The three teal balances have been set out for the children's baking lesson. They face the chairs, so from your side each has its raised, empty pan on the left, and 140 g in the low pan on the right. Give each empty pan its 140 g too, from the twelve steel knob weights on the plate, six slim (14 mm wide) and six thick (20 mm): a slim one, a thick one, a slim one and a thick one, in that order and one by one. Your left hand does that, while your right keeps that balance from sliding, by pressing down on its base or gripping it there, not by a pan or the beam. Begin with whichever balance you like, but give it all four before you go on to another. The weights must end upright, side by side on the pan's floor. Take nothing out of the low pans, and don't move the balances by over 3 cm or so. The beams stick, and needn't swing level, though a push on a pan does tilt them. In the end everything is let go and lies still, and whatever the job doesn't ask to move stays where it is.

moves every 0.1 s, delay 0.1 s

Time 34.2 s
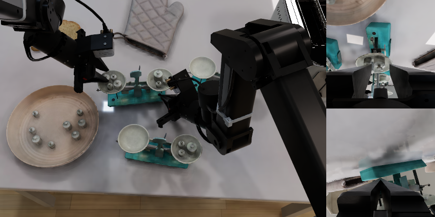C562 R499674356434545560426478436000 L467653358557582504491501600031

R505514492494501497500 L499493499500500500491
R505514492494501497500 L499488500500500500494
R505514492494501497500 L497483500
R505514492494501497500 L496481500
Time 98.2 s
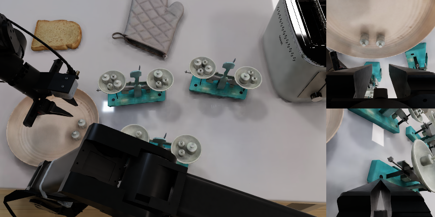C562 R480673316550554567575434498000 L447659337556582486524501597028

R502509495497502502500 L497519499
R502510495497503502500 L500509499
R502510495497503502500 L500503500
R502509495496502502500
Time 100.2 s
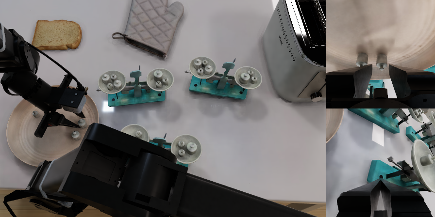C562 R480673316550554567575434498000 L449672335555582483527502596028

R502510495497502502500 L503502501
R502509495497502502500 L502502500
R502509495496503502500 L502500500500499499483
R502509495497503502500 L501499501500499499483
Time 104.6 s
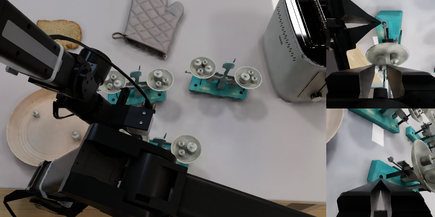C562 R480673316550554567575433498000 L488653314555582484526502597019

R502509495497503502500
R502509495497502502500
R502509495497502502500 L500501501501500501514
R502510495497503502500
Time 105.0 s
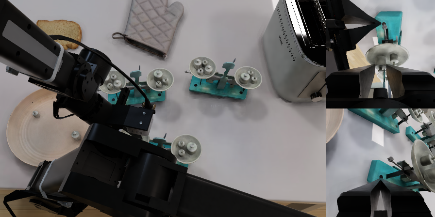C562 R480673316550554567575434498000 L487653314555582484526502597021

R502510495497503502500 L500500500
R502509495497503502500 L499498500500499500492
R502509495496502502500 L498489500500499500491
R502509495496502502500 L498480501500500500494
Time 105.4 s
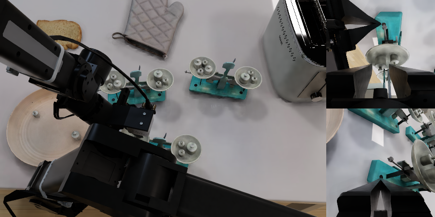C562 R480673316550554567575434498000 L487653314555582484526501597026

R502510495497503502500 L490480504
R502510495497503502500 L483484507
R502509495497503502500 L470489512500502500500
R502509495497503502500 L461492517500504499500
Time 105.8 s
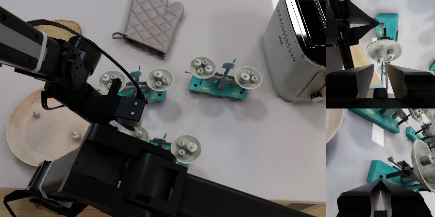C562 R480673316550554567575433498000 L481646318554583485525501597024

R502509495497503502500 L450498521500507499500
R502509495497503502500 L445502520499509499500
R502510495497503502500 L442505521499510499500
R502510495497502502500 L441507520499510500500
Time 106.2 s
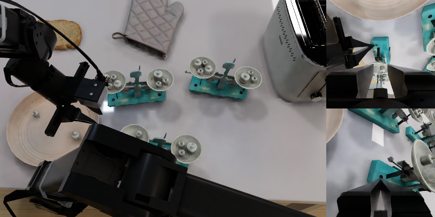C562 R480673316550554567575433498000 L463647327554582483529500596024

R502509495497502502500 L442509519499511500500
R502509495496503502500 L443510519498511500500
R502509495496503502500 L443513518498510499500
R502510495497503502500 L443516517498510499500
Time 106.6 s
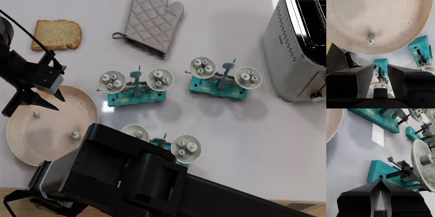C562 R480673316550554567575434498000 L440651337552583479539499592024

R502510495497503502500 L448519514497509499500
R502509495497502502500 L453521513497508499500
R502509495497502502500 L465522507497505499500
R502510495497503502500 L475523502497503499500
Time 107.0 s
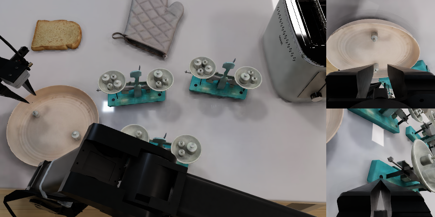C562 R480673316550554567575434498000 L419660345551583475546499589024

R502510495497503502500 L489519497497502499500
R502510495496502502500 L498516494497502499500
R502509495496502502500 L501508495497502500500
R502509495497503502500 L501504496
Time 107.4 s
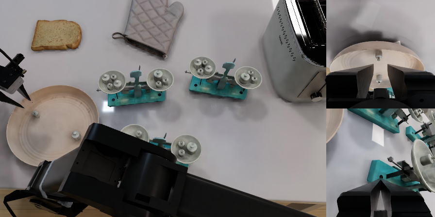C562 R480673316550554567575434498000 L414667346551582473547500588024

R502510495497503502500 L500501497
R502509495497503502500 L500500496
R502509495497502502500 L500500495
R502510495497503502500 L501500494
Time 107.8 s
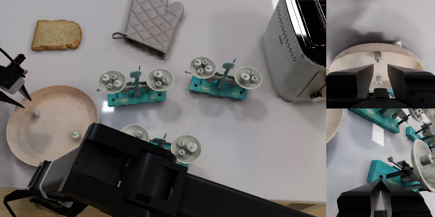C562 R480673316550554567575434498000 L414667346550582473548500588024

R502509495497503502500 L501500495
R502509495497503502500 L501500497
R502509495497502502500
R502509495497502502500
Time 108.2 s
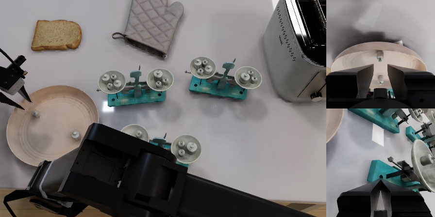C562 R480673316550554567575434498000 L415667345550581471548501588024

R502510495497503502500
R502509495497503502500
R502509495496503502500
R502510495496502502500 L502504499
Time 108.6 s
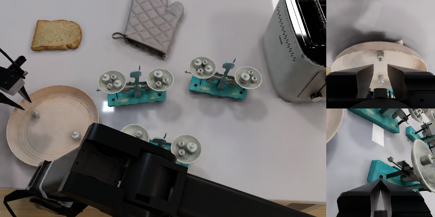C562 R480673316550554567575434498000 L415667345550581471548501588024

R502510495497502502500 L503508498
R502509495497503502500 L506513497
R502509495497503502500 L507516497
R502509495497503502500 L506514498
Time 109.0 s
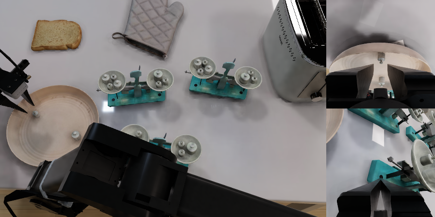C562 R480673316550555567575434498000 L416670343550581470549502587024

R502510495496503502500 L505511500
R502510495496503502500 L503507501
R502510495497502502500 L503506501
R502509495497503502500 L502504501
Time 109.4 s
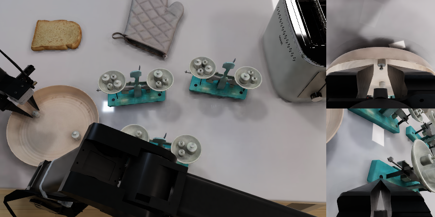C562 R480673316550555567575434498000 L418674342550581470550502587024

R502509495497503502500 L502502501
R502509495497503502500 L501501502501498499485
R502509495497502502500 L501500502501498499485
R502510495497502502500 L501499502501498499492
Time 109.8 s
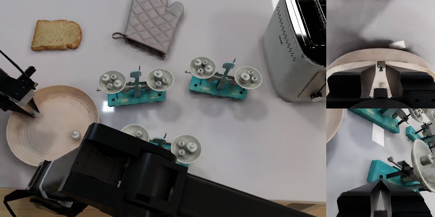C562 R480673316550555567575434498000 L418675342550581470549502587015

R502510495497502502500 L501500502501499500495
R502509495497503501500 L500500502501499500495
R502509495497503501500 L499500502501499500495
R502509495497503502500 L499500502
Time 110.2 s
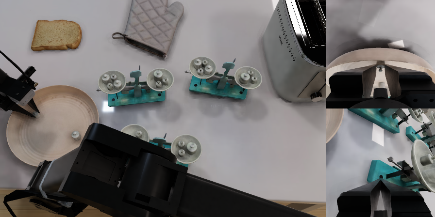C562 R480673316550554567575433498000 L418675342551581471548501588014

R502510495497502502500 L500500502
R502510495497502502500 L499500502
R502509495497502502500 L499500502
R502509495497503502500
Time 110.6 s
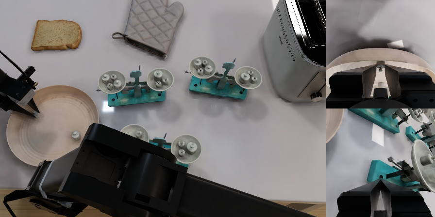C562 R480673316550554567575434498000 L418675342551581471548501588014

R502509495497503502500
R502509495497503502500
R502510495496502502500
R502509495496502502500
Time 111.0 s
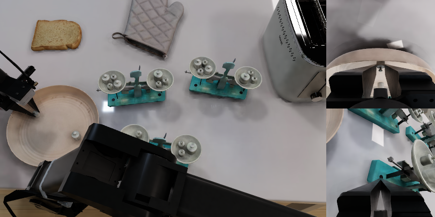C562 R480673316550554567575434498000 L418675343551581472548501588014

R502509495497503502500
R502510495497503502500
R502510495497503502500
R502509495497503502500
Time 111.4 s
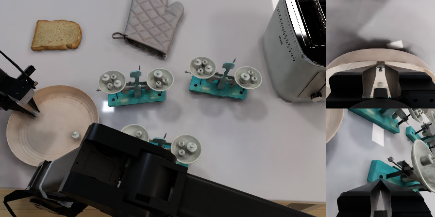C562 R480673316550554567575434498000 L418675343551581472548500588014

R502510495497503502500
R502510495497503502500 L500491499
R502509495497503502500 L500482499
R502509495497502502500 L508467496
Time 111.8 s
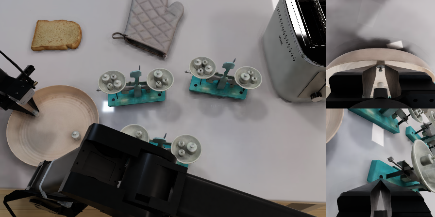C562 R480673316550554567575433498000 L418673343551582473548500588014

R502510495497502502500 L516456490498499500490
R502510495497503502500 L533453482497496499490
R502509495497503502500 L546454477498494499504
R502509495497503502500 L557462475499492498500
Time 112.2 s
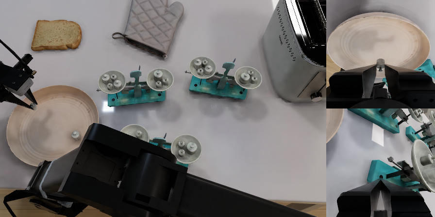C562 R480673316550554567575433498000 L425658339550582473546501589014

R502510495497502502500 L560467476500490499500
R502510495496502502500 L561473475499489499500
R502509495496503502500 L562477475499489499500
R502509495497503502500 L564482474499489498500
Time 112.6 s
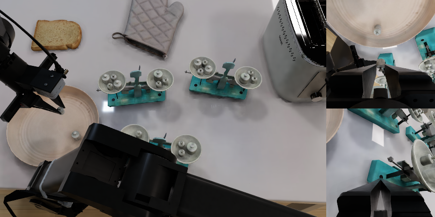C562 R480673316550554567575434498000 L448646329552583478538501593014

R502510495497503502500 L565485474500489498500
R502510495497502502500 L561491476500491498500
R502509495497502502500 L556496478500493498500
R502509495497502502500 L544505483499495498500
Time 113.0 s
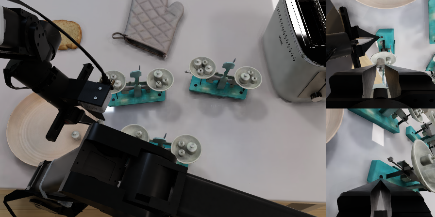C562 R480673316550554567575434498000 L471642319553583483529501596014

R502509495497503502500 L536511487499496498500
R502509495497503502500 L521518493499497499500
R502509495497503502500 L511523497
R502509495496502502500 L503520499
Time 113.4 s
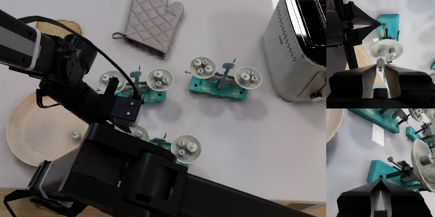C562 R480673316550555567575434498000 L482647315554583484526502596014

R502509495497502502500 L502516499
R502510495497503502500 L502511499
R502510495497503501500 L502509499
R502509495496503501500 L502506499
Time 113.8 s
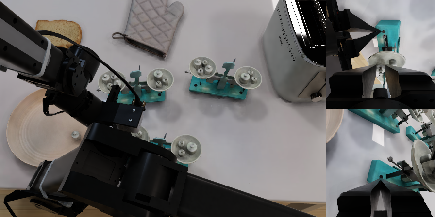C562 R480673316550554567575434498000 L482653315554583484526501597014

R502509495497502502500 L502505498
R502510495497502502500 L502502498
R502510495497503502500 L502501498
R502509495497503502500 L502500497
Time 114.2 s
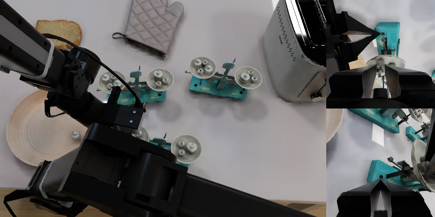C562 R480673316550554567575434498000 L483655316554583485526501597014

R502509495497503502500 L502500497
R502510495497502502500 L501500497
R502510495497502502500 L501500497
R502509495497502502500 L501500498
R502509495497503502500
